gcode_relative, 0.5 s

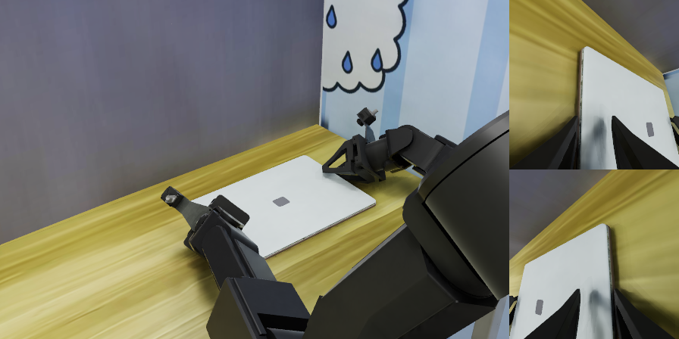R 615 -204 22, 72 47 -51, 1 -75 -66, 33. L 605 83 23, 72 -48 -50, -2 -74 67, 33. Camera -212 620 736, 68 -52 -52, -61 -80 0

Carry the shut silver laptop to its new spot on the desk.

T1 G91 G1 X1.1 Y-0.2 Z-1.6 A0.4 B-0.5 C0.7 S9.3
T2 G91 G1 X1.1 Y-2.3 Z0.7 A-0.5 B-0.2 C-0.9 S8.6
